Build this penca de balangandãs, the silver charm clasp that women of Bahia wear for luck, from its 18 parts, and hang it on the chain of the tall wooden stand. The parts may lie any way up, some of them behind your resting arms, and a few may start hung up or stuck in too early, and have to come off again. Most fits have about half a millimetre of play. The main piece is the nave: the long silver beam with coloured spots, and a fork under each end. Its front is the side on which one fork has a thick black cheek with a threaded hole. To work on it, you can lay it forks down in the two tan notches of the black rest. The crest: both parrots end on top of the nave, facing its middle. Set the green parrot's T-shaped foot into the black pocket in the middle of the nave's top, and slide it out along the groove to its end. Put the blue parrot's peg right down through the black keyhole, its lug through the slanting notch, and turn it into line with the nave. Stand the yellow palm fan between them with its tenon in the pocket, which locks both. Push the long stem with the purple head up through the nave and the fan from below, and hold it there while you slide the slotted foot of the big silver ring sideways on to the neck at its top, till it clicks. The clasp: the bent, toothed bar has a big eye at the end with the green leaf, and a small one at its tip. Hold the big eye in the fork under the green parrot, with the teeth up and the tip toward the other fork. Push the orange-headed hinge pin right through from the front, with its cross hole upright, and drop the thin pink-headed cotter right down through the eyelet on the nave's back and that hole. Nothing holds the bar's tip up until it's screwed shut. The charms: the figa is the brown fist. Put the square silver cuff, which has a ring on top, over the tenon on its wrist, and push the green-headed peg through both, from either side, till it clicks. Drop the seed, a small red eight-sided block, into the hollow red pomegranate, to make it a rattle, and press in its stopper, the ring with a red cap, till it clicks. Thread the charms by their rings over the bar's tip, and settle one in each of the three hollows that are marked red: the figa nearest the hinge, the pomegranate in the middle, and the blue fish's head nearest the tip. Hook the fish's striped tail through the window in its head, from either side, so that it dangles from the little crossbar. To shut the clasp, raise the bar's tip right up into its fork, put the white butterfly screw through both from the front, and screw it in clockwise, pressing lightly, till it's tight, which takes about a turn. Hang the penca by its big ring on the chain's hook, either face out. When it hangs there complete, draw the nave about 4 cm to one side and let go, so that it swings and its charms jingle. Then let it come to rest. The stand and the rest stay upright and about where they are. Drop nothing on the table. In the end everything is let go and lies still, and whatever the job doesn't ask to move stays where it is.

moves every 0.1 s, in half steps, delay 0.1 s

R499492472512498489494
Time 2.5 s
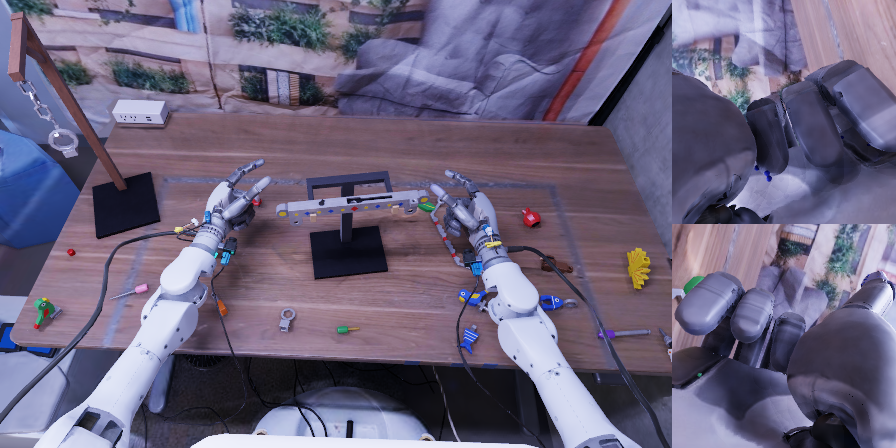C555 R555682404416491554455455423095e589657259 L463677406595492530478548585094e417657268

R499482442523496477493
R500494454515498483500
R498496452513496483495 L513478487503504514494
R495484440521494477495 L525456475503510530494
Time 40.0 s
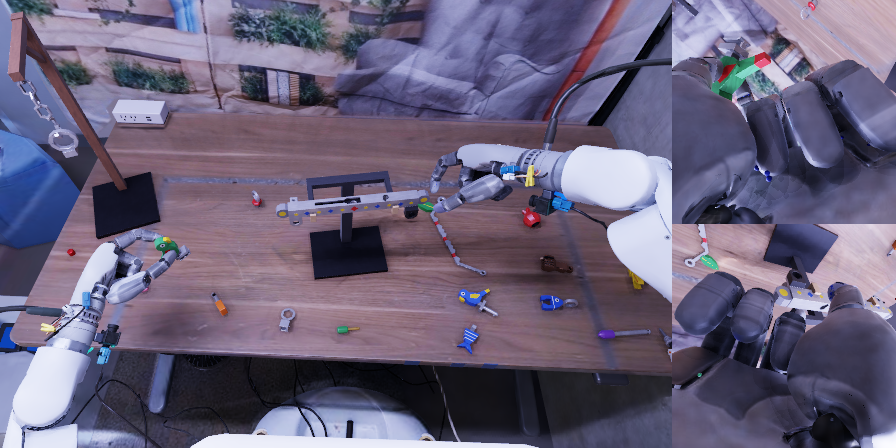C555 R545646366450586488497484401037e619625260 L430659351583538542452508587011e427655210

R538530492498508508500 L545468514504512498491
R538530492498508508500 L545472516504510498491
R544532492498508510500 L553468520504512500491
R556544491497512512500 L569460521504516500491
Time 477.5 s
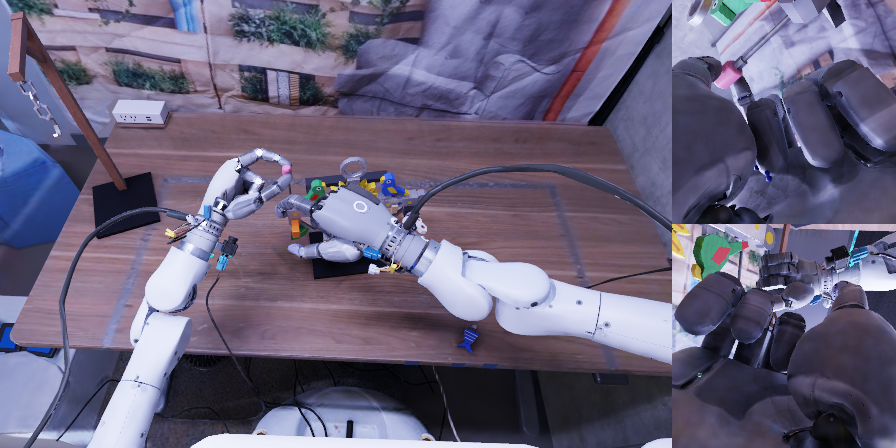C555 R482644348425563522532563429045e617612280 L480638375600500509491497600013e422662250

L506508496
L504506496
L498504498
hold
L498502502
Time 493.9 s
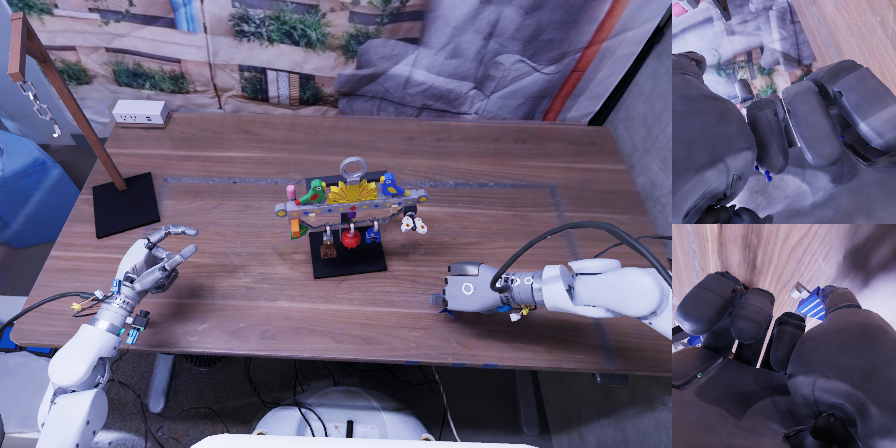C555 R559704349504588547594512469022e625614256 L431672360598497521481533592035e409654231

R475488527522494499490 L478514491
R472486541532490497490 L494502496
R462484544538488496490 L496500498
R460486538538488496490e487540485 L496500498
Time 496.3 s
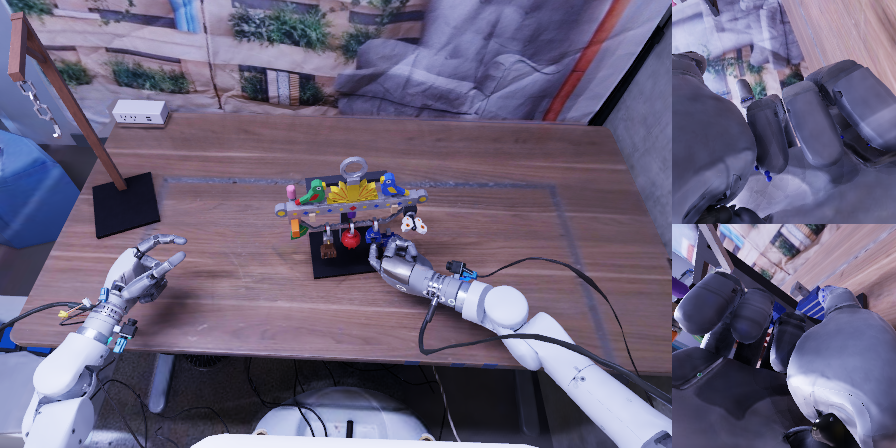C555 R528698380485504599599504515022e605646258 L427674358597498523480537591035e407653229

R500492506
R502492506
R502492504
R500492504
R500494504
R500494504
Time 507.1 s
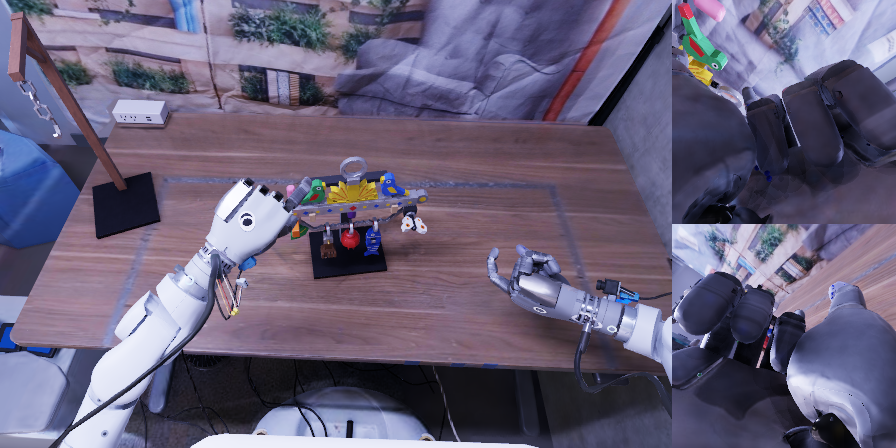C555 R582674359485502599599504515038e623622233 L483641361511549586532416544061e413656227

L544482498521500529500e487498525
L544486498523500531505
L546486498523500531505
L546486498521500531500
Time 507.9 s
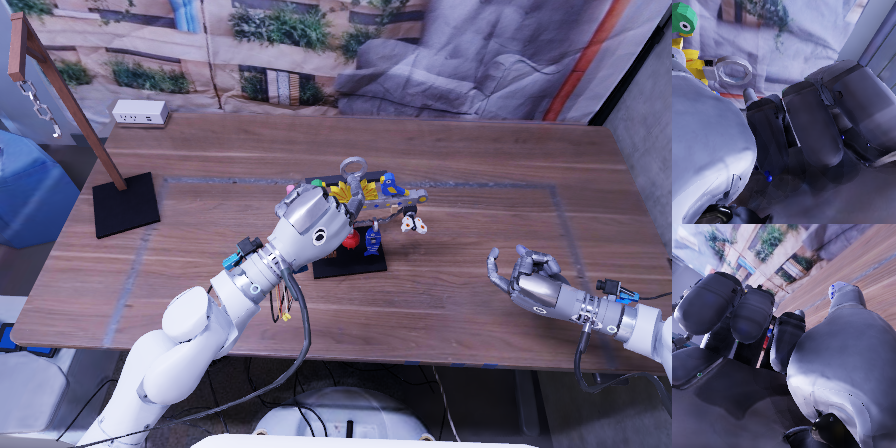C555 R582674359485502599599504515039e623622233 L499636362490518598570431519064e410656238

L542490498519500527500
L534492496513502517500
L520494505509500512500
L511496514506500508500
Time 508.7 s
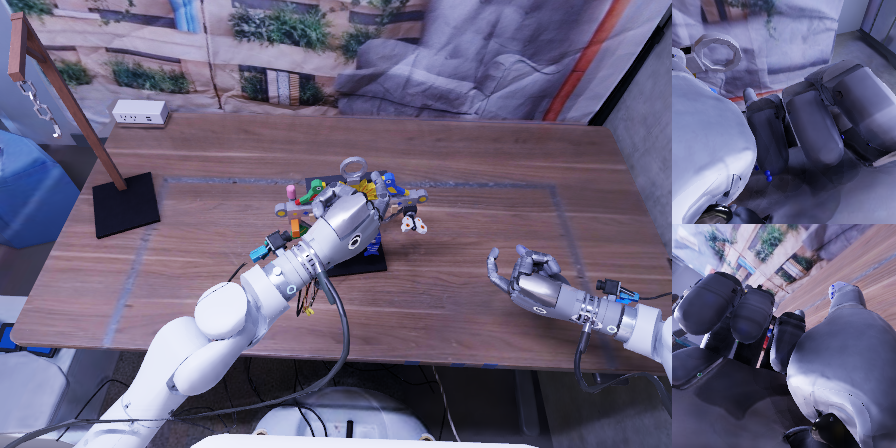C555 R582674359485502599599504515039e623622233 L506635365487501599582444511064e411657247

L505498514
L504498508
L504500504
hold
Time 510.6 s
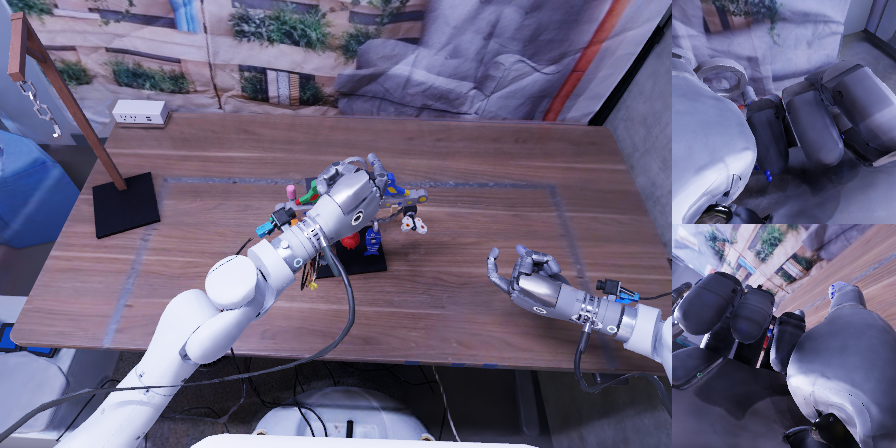C555 R582674359485502599599504515039e623622233 L506635375485500599584447513053e414658256

L502502498500500500493
L500502498500500500495
L500500500500500500460
L500500500500500500460
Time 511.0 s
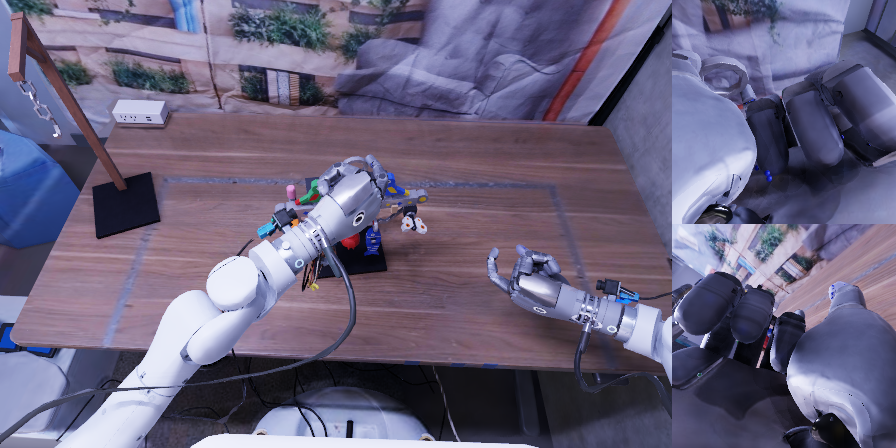C555 R582674359485502599599504515039e623622233 L507635375485500599584447513044e414658256

L500500500500500500460
L500500500500500500460
L500500500500500500460
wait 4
L500494500
L500490500
L500484500
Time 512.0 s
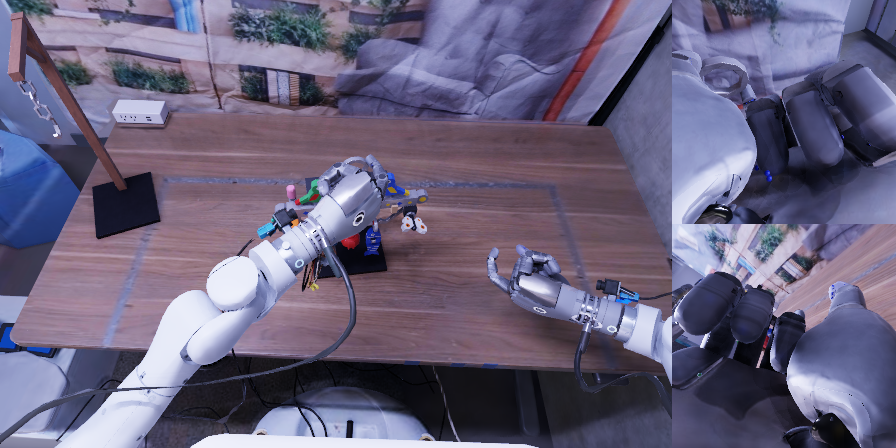C555 R582674359485502599599504515039e623622233 L507635374485500599584447513044e414658256

L498480500
L500476500
L500470502
L498466502
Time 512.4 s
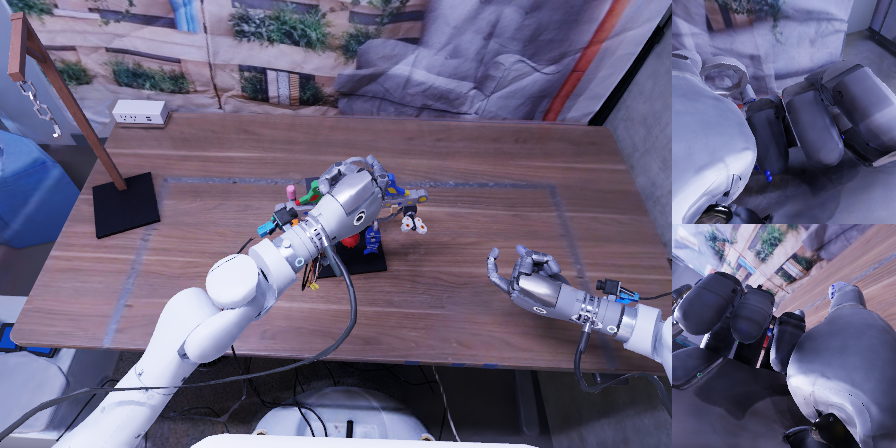C555 R582674359485502599599504515039e623622233 L507635374485502599584448514044e414658257

L498462502
L498466500
L500472500
L500478500
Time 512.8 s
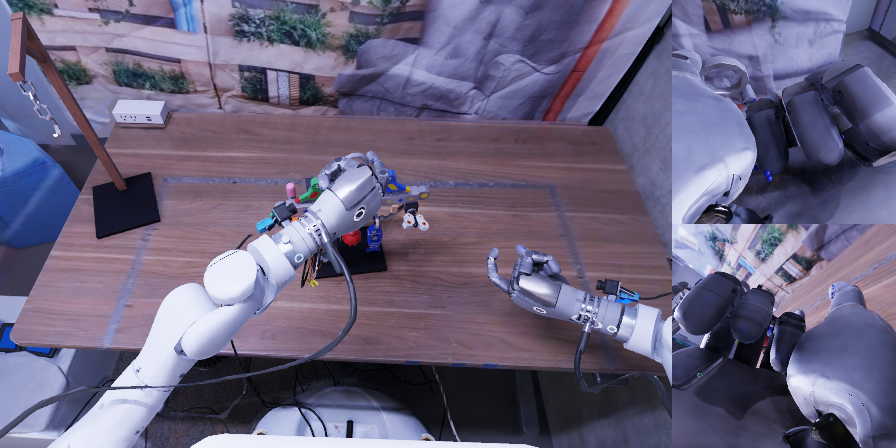C555 R582674359485502599599504515039e623622233 L507633374485502599584448514044e414658258

L500480502
L500480500
L500480500
L500484500
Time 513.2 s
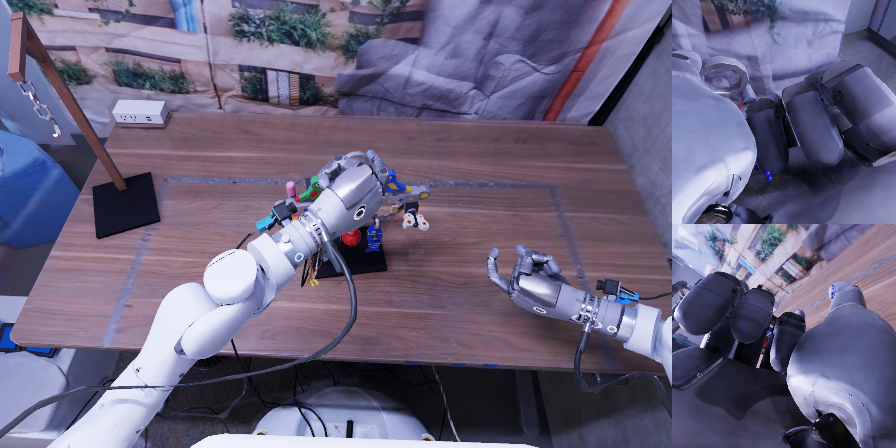C555 R582674359485502599599504515039e623622233 L507632374485502599584448514044e414658258

L498488502
L498494502
hold
hold
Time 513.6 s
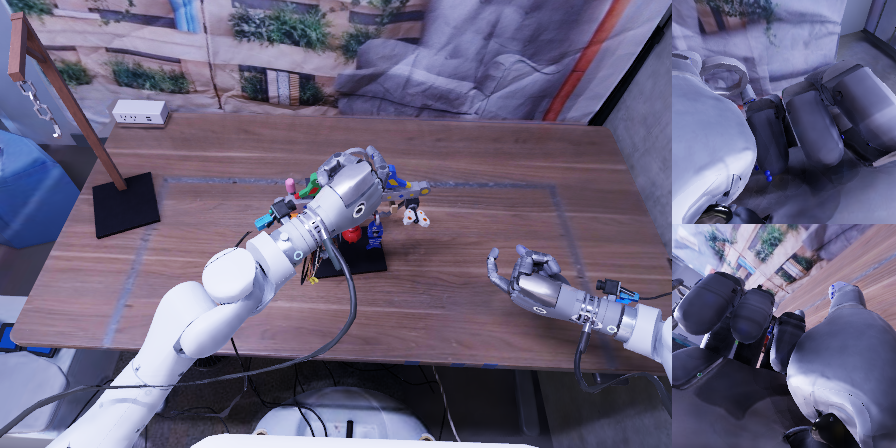C555 R582674359485502599599504515039e623622233 L507630375485500599584447513044e414658258

hold
hold
hold
hold
hold
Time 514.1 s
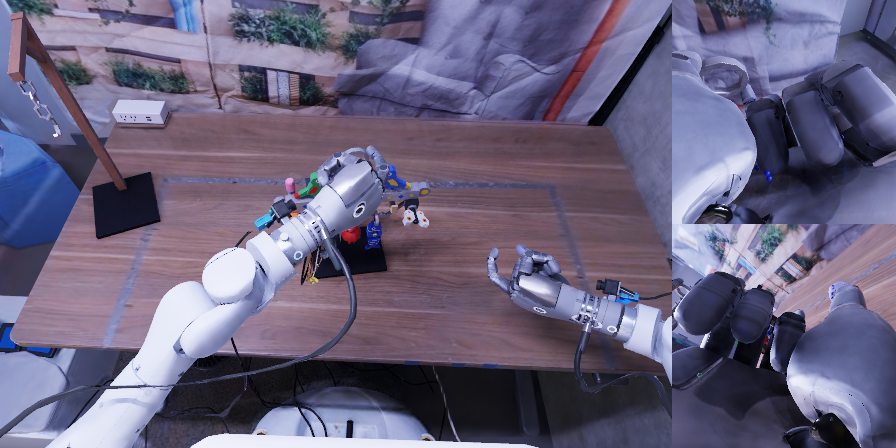C555 R582674359485502599599504515039e623622233 L507630375485500599584447513044e414658258

hold
hold
hold
hold
hold
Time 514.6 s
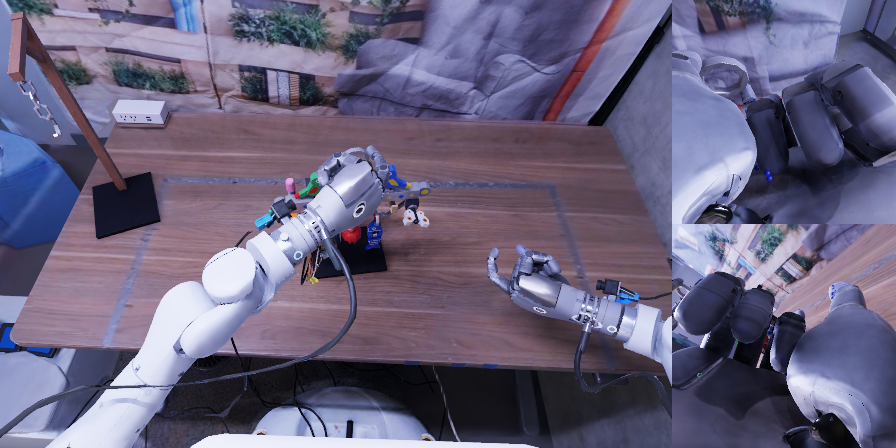C555 R582674359485502599599504515039e623622233 L507630375485500599584447513044e414658258

hold
hold
hold
hold
hold
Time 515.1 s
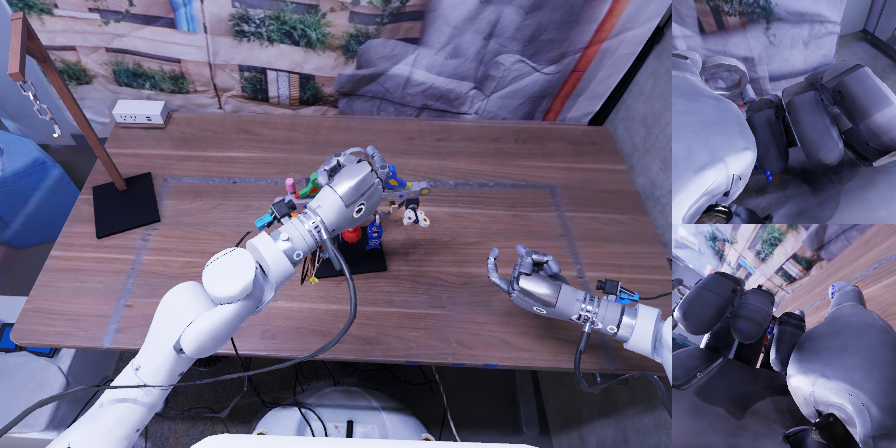C555 R582674359485502599599504515039e623622233 L507630375485500599584447513044e414658258

hold
hold
hold
hold
hold
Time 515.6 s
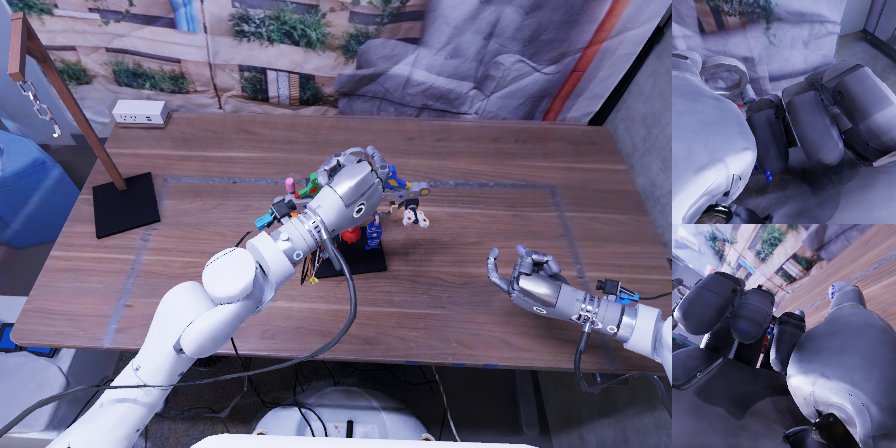C555 R582674359485502599599504515039e623622233 L507630375485500599584447513044e414658258

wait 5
L501500484
L505500468
L507502444
L511508429
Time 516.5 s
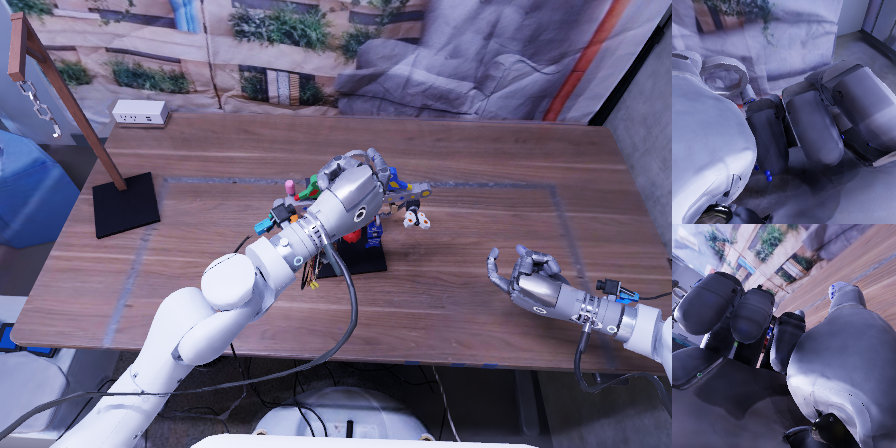C555 R582674359485502599599504515039e623622233 L507629372485500599583446513044e414658257

L497510428
L481512435
L454512448498496500490
L438512457
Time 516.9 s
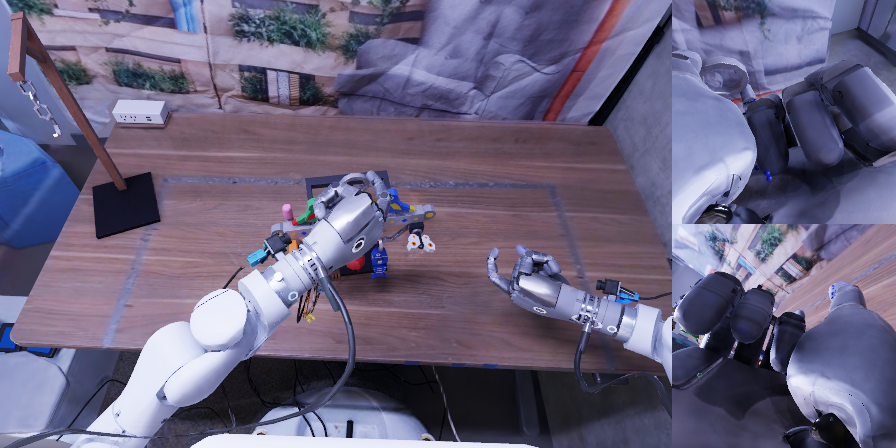C555 R582674359485502599599504515039e623622233 L505629359485500599583446513044e409656245

L457512474e458468454
L455514476e458462454
L445512468498498502490
L457510474
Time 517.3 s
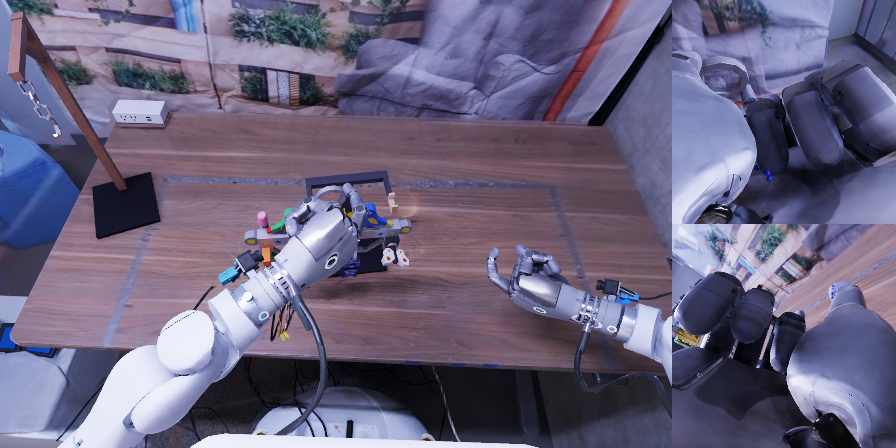C555 R582674359485502599599504515039e623622233 L495629353483500599583445514044e401650235

L455514476498496502490
L443510473
L455510480
L451516482496496502490
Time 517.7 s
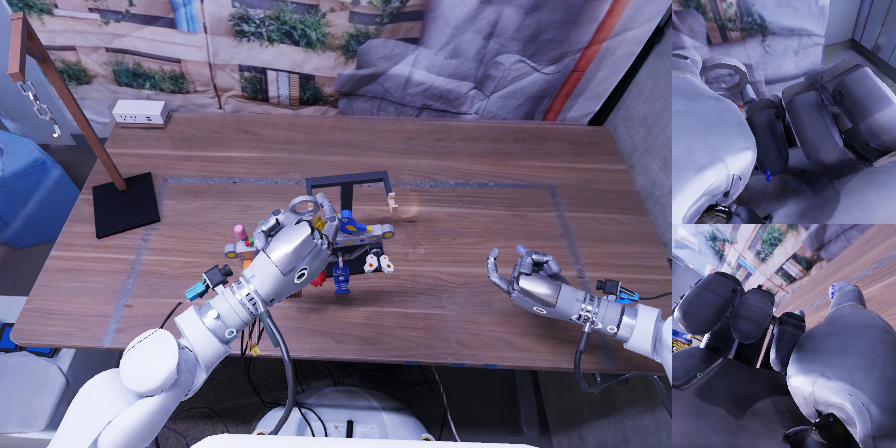C555 R582674359485502599599504515039e623622233 L486630349482499598582445515044e397642223

L441512477498496500490
L453510484e486460457
L447516488e488460460
L437516487498496502490
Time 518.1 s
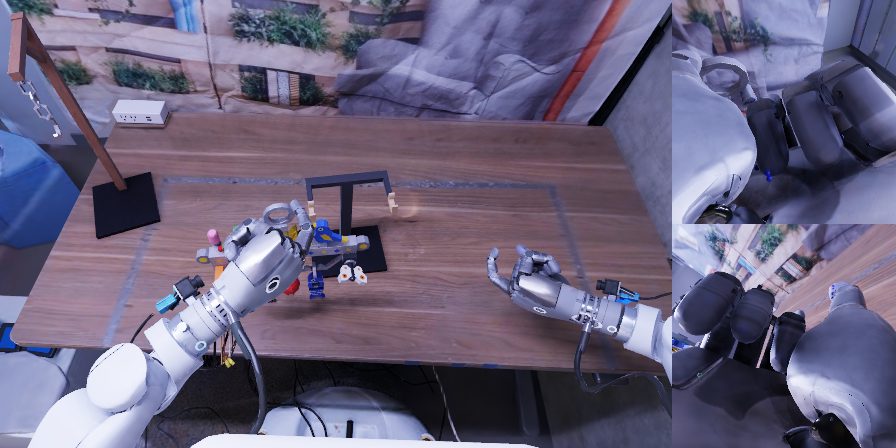C555 R582674359485502599599504515039e623622233 L477630346480499598582445516044e395635214

L450514492
L448516494496496500490
L436512493496498500490
L446510498
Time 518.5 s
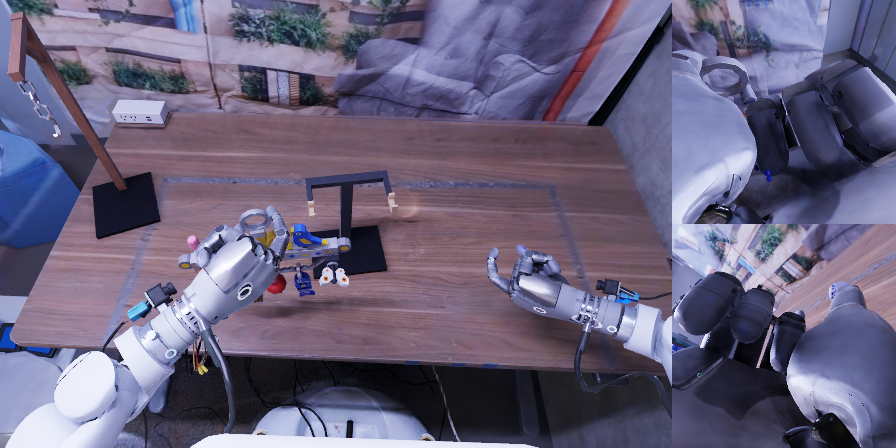C555 R582674359485502599599504515039e623622233 L467631344479500598582445517044e395630207

L444512501498494502490
L436510499
L448512500
L446512504498494502490
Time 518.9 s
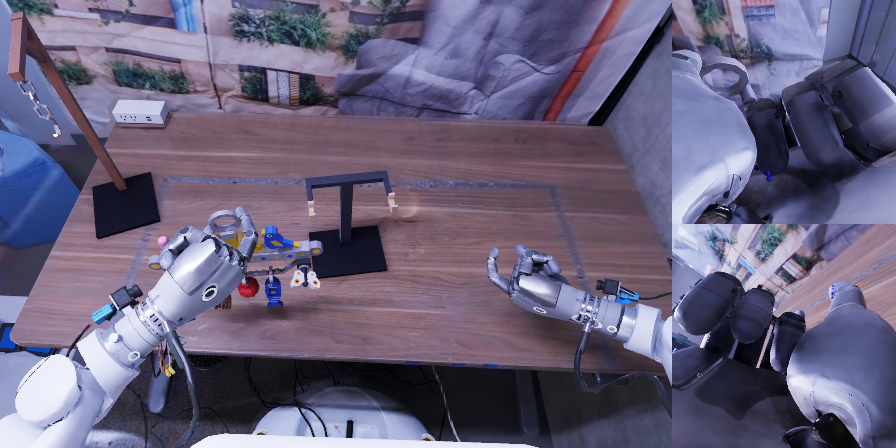C555 R582674359485502599599504515039e623622233 L456631344477500597581445519044e395626202

L438510505
L448508504
L446510508498496500490
L438508511498496498490
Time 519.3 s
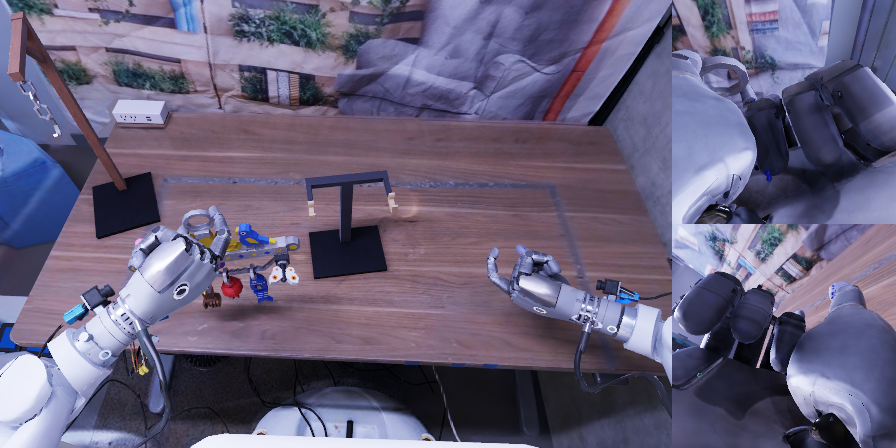C555 R582674359485502599599504515039e623622233 L447632345475500597581445521044e396624200

L448508510
L447508512
L439508515500496500490
L451506514
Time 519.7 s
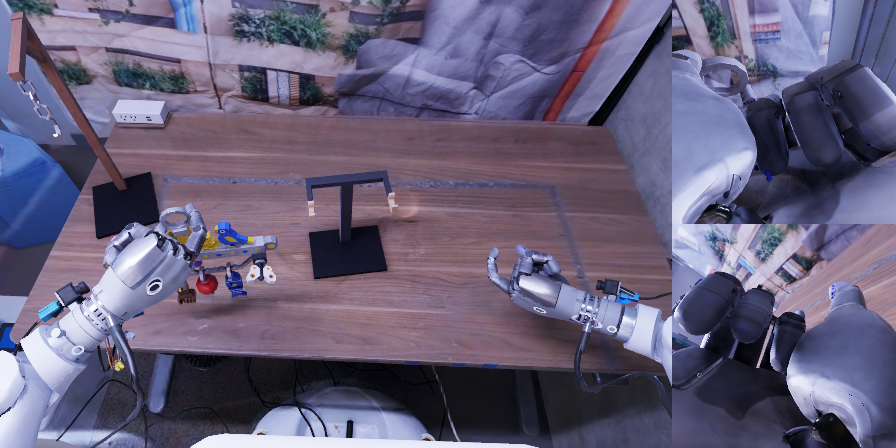C555 R582674359485502599599504515039e623622233 L438633346474500597580445522044e395624200

L453504516
L441504521500498500490
L449504516
L451504520
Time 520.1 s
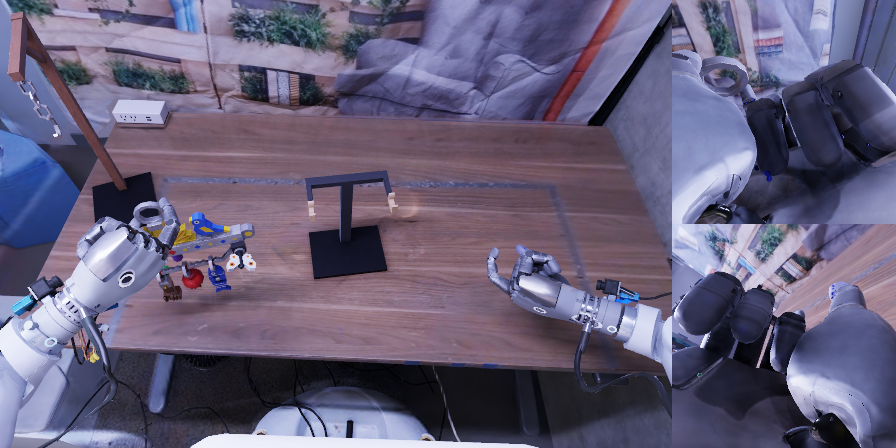C555 R582674359485502599599504515039e623622233 L427633350472500596580445523044e394624202

L443506525498498500490
L453506522
L455502524
L447504530500498500490
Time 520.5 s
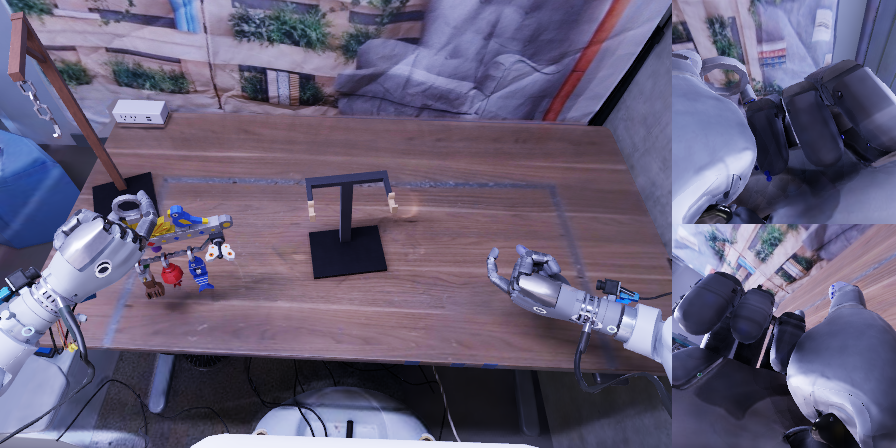C555 R582674359485502599599504515039e623622233 L417634354470500595580445525044e392625206

L455504524
L455502528
L447504534500498498490
L457504528
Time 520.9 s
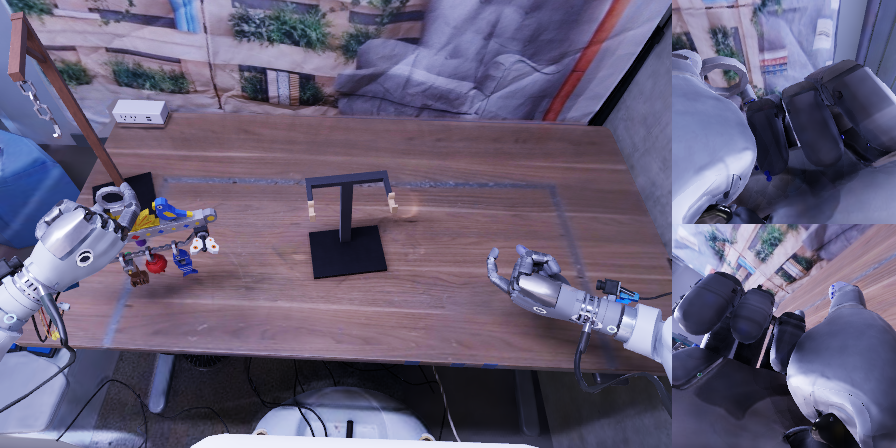C555 R582674359485502599599504515039e623622233 L408634359469500595579445526044e390626210

L461504530e483494531
L454506538498498500490e478492541
L461506530
L461502534
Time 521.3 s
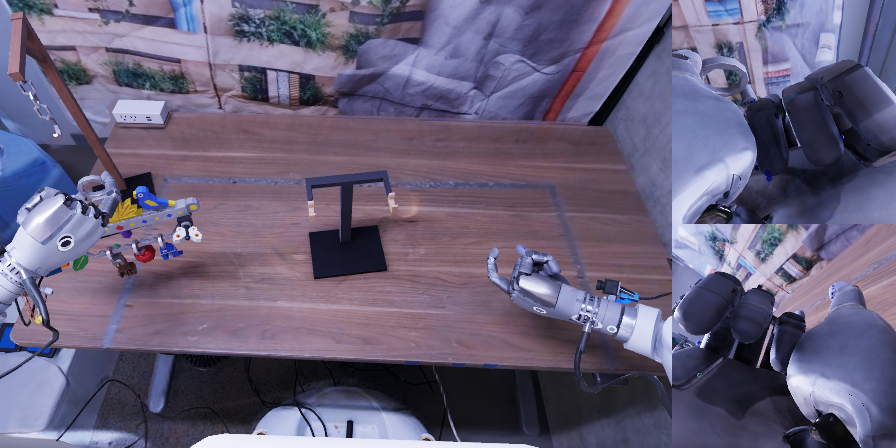C555 R582674359485502599599504515039e623622233 L399635365467500594579445527044e387626217

L454504542500498498490
L461504534
L464502536
L456502544498498500490
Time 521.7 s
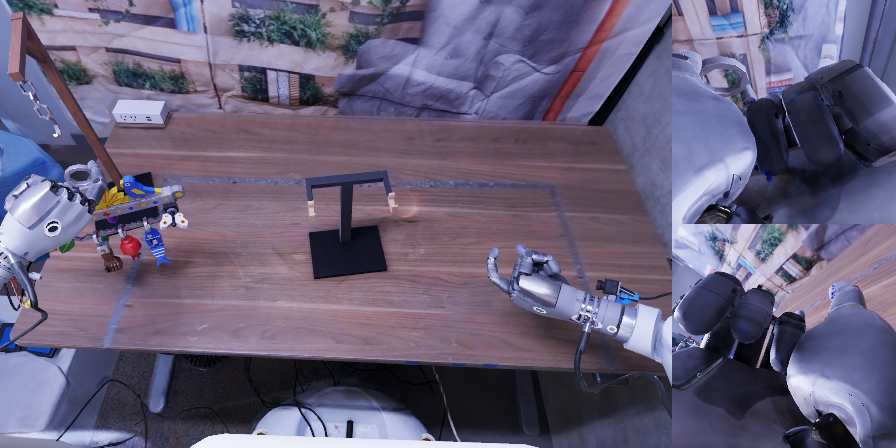C555 R582674359485502599599504515039e623622233 L392635371466500594578444528044e385626224

L463502534e484486537
L469500531e486484535
L465504532
L461508534
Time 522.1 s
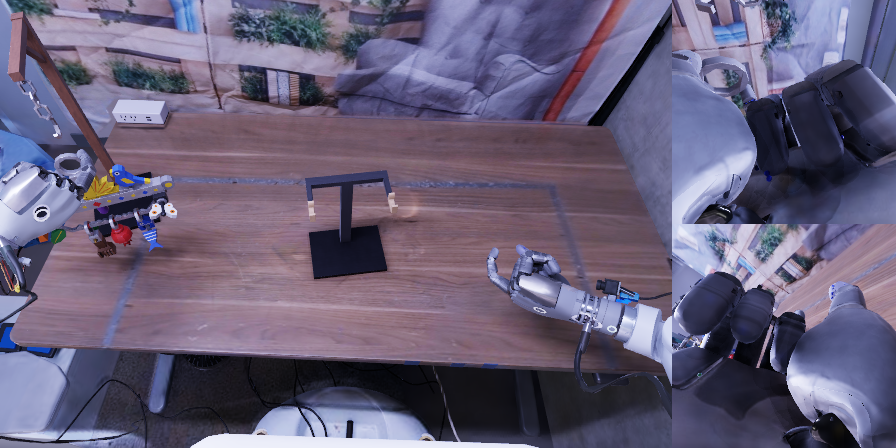C555 R582674359485502599599504515039e623622233 L385636377465500594578444529044e383625231

L477500523500498500490
L483500521
L485500521
L485498521
